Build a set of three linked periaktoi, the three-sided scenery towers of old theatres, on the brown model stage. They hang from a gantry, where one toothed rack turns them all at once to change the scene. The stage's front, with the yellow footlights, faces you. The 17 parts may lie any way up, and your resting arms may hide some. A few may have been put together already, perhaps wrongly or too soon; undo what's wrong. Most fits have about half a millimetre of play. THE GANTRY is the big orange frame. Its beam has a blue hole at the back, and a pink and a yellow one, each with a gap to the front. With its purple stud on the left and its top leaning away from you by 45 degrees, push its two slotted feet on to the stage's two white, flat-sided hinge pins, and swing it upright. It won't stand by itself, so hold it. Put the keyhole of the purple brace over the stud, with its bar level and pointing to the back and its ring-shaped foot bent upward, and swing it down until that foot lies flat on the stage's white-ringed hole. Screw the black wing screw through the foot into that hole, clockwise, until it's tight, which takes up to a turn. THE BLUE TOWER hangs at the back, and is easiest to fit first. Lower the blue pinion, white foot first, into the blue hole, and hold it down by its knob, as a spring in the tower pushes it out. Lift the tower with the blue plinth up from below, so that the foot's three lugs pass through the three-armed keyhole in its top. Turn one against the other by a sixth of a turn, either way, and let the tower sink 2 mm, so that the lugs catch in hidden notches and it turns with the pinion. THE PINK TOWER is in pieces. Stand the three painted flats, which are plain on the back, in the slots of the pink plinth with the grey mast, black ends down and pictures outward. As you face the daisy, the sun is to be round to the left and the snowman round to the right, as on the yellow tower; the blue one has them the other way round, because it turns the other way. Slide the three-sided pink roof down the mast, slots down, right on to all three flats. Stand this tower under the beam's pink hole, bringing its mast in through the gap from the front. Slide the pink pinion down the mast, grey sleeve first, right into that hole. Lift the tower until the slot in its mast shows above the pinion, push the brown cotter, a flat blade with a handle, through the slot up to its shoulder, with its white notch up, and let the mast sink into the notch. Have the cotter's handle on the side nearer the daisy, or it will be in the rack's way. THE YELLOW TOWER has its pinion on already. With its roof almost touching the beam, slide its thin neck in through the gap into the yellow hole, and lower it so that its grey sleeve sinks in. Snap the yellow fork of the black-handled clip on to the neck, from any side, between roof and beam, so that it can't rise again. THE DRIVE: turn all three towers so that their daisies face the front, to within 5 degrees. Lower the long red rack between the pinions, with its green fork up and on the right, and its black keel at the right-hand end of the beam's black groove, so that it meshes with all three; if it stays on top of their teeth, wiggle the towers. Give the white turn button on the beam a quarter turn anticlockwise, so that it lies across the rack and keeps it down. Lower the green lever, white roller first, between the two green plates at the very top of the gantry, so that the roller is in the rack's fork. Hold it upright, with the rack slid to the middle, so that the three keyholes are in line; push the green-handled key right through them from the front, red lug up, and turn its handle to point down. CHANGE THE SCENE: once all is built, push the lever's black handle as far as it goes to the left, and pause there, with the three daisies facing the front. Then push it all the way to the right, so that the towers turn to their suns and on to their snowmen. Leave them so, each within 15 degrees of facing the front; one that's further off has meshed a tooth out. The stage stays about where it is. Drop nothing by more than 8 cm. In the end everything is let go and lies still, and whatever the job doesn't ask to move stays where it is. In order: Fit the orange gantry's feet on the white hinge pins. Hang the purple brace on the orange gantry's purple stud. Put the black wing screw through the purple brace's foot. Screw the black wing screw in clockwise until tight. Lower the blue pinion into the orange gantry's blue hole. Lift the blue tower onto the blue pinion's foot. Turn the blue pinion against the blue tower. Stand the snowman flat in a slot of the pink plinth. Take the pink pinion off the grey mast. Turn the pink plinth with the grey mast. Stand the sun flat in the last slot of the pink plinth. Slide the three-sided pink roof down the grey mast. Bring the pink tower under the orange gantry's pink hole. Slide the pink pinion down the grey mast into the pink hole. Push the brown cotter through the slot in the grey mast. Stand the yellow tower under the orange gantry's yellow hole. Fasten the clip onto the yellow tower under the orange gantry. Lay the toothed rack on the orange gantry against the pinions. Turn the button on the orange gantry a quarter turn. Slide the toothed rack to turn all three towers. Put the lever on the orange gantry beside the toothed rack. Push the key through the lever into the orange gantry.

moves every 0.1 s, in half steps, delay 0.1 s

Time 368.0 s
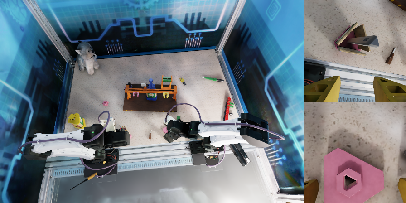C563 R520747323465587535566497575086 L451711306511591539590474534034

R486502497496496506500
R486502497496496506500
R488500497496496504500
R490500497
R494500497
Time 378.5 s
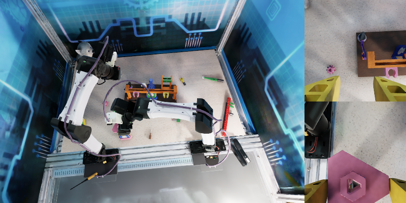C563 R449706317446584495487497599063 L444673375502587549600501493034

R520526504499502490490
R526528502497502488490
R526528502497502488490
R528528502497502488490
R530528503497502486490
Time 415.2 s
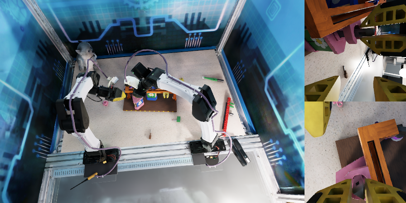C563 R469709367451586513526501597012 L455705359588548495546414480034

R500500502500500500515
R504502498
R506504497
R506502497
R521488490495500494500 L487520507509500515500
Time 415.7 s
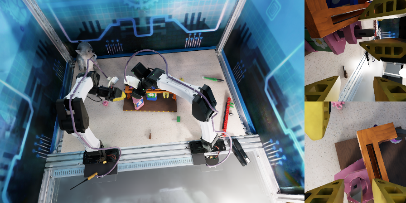C563 R468708367450586514526500596028 L455705359588548495546414480034

R536476481493498491500 L475542514518500530500
R546464474493498489500 L465554511525496540500
R549450472493500489500 L459556511526492544500
R555434469491500489500 L455552512528488547500
R555420471493500489500 L450548518530486547500
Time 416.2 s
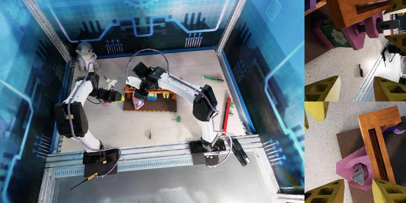C563 R473708365455589509526503597028 L450712358578562501560425472034

R552400478497502494500 L450544524528484543513
R552388484500504498500 L452540526527482540513
R549392486502506500500 L455532528523484534507
R559396487504510500500 L457526530524482530500
R567400488504514502500 L457522532526482530500
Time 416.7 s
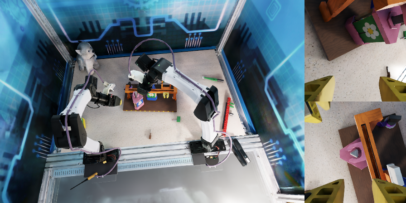C563 R478695365457590509528504596028 L443719357561577516577445468047

R569402492506518503500 L457520530524480528500
R579404495508524503500 L455514534526478528500
R585410495508530503500 L453512538528478528500
R587422493508532503500 L453510538528478526500
R595432492508536503500 L451506538528476526500
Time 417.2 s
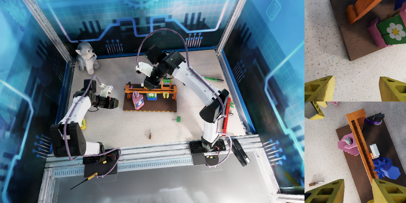C563 R489681366455588516537503593028 L437723359547583530587462470047

R603448491508538501500 L446502540530472527500
R597466488504536496500 L450498540530474525500
R596480486503534494500 L444494543534470527500
R592492482503534494500 L438490547538466527500
R586500479501530494500 L432486548542462528500
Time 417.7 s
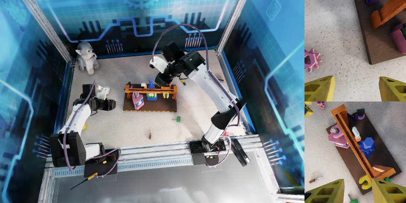C563 R504673365456586526553501585028 L429725360530583546595478477047

R574496482502528496500 L429478550546460528500
R549488490504520498500 L429474550548460526500
R531490495504514496500 L432470548550460524500
R520490500504512496500 L443484535544466520500
R518492500504510496500 L454492526537472513500
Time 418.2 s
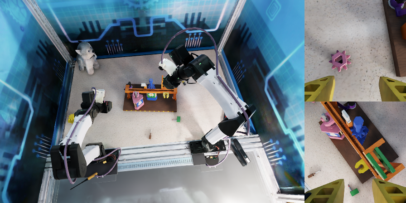C563 R513674362460587529560501580028 L420726361509576565600495491047

R518492500504510496500 L466490523529478511500
R516492497504510496500 L474486526524482506500
R514492497504508498500 L478484528520486506500
R512494495 L482490525516490503500
R506496495 L484494523514490503500
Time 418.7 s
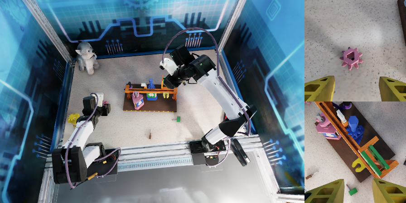C563 R514673362462587532563499577028 L417730360502571570600499499047

L484498521512490503500
L486500519512490503500
L486502519510490503500
L486502519510492503500
L486496521510492503500
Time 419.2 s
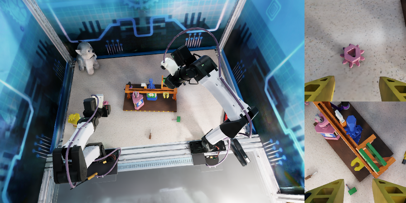C563 R515673362462586534564499576028 L416732360501571570600499500047

L488490521510492503500
L486488523510492503500
L486488523510492503500
L488488523510492503500
L488488523510492503500
L488486519510494503500
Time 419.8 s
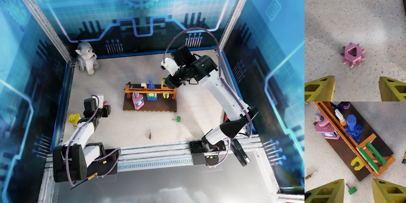C563 R515673362462586533564499577028 L416733360500571570600499501047

L492486517510496503500
L495488512508498503500
L497494506
hold
hold
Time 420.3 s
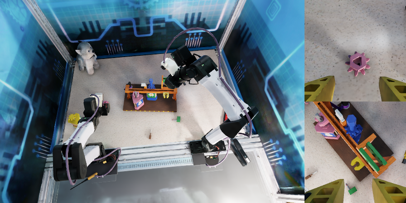C563 R515673362462586533564499577028 L414731362497568574600501503047

L502504498
L502504498
L502504498
L502502498
L502502498
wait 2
L502502498
L501496510504500498500
L502488522510500497500
L504492526510500497500
L506496529510502497500
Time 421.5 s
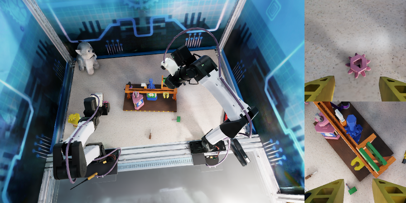C563 R515673362462586533564499577028 L414732363497567574600501503047

L506500527508502497500
L504502526506500497500
L504504524504500496500
L504506524
L504504524
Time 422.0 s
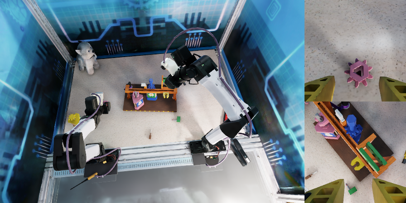C563 R515673362462586533564499577028 L414735366497567574600500504047

L504500524506502499500
L504494520506502499500
L505496516504502498500
L505498516
L505498514502502498500
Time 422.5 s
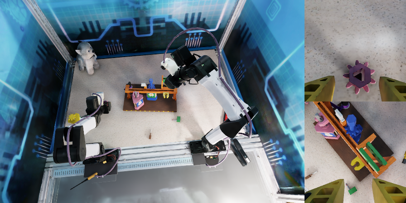C563 R515673362462586533564499577028 L414738368497568573600499505047

L505500514
L505498514502502498500
L505496514
L505490514
L505486514
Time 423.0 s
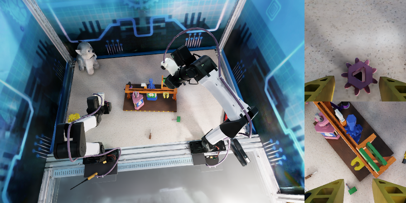C563 R515673362462586533564499577028 L414741368497570571600499505047

L505484516
L505484516
L505486514
L505486514
L503488512
L501492508
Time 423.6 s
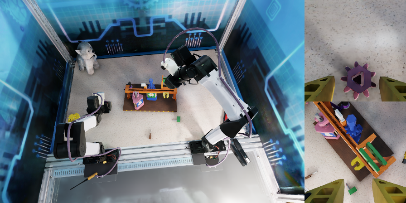C563 R515673362462586533564499577028 L414740369497569573600499504047

L502498502
hold
hold
L502502498500500500460
L502502498500500500460
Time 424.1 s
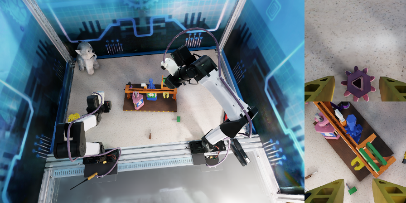C563 R515673362462586533564499577028 L414739370497568573600499504037

L502502498500500500473
L500502498500500500477
L500502498500500500477
L500502498500500500477
L501492492496500500490
L501482486492500497490
L503464492494500497490
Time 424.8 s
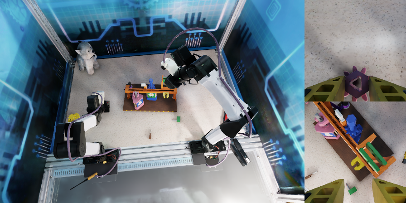C563 R515673362462586533564499577028 L414739370498568573600499504023

L502444500500500500490
L500456500
L501478492
L499498486494500499490
L499500488
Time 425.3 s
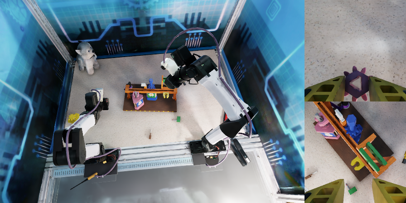C563 R515673362462587533564499577028 L415732371498567574600499504023

L501496492
L501496492
L501494494
L500492498
L500494500
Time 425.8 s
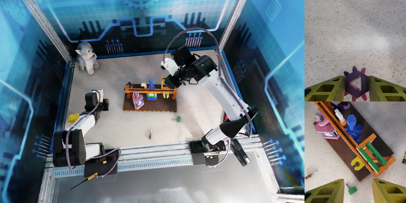C563 R515673362462587533564499577028 L415732370498568573600499504023

L500496502
hold
hold
hold
L504500480486502499490
L508502458470504497490
